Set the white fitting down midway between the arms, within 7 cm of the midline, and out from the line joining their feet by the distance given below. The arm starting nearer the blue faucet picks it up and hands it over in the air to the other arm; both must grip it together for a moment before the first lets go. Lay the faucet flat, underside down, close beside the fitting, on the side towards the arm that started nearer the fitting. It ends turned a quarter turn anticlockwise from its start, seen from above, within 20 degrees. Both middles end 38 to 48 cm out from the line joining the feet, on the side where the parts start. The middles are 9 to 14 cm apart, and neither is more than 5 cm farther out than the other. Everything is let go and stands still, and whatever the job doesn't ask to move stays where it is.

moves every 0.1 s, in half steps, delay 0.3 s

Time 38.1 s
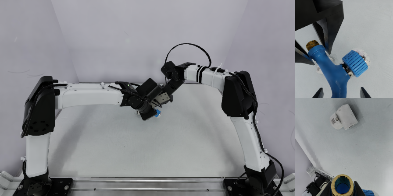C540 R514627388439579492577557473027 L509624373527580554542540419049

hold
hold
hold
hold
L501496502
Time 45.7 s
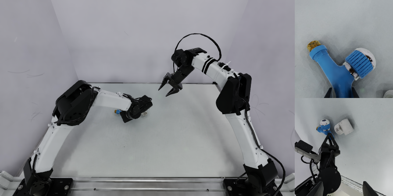C540 R525615398439579492577557473050 L474655397467571562584493553025

L503500500500500497515
hold
hold
hold
L505488496
L507474490
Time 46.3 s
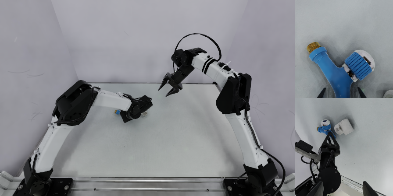C540 R525615398439579492577557473050 L474655397467571562584493553039

L512450482
L516426474
L525388467
L530356463504498492500
L524350465504496492500
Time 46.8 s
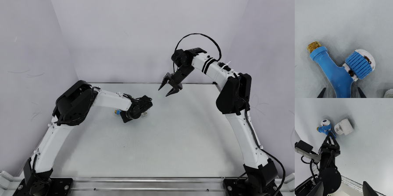C540 R525615398439579492577557473050 L474655396466571561585494553039

L511360465504494495500
L497394468
L488422469500494503500
L486448478
L489458485
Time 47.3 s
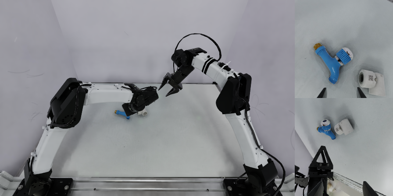C540 R525615398439579492577557473050 L481635391470572563585491552039

L494460492503496498500
L496462495505496496500
L499462496505498494500
L500466497505498494500
L500474497504498495500
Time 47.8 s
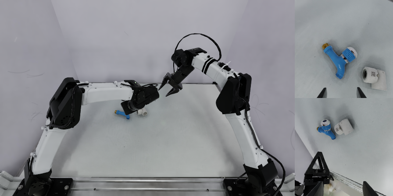C540 R525615398439579492577557473050 L480632388466572561585495553039

L500486500
hold
L500510500
L500510500
L500510500
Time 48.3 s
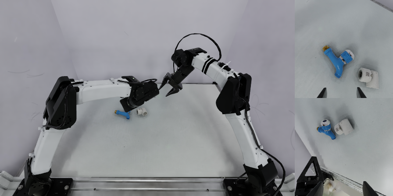C540 R525615398439579492577557473050 L480626388468572562584491554039

L500510500
L500510500
L500510500
L500510500
L500510500
L500508500
L500510500
L499508498
L499508498
L499508498
L499508498
L499508498
L500506500
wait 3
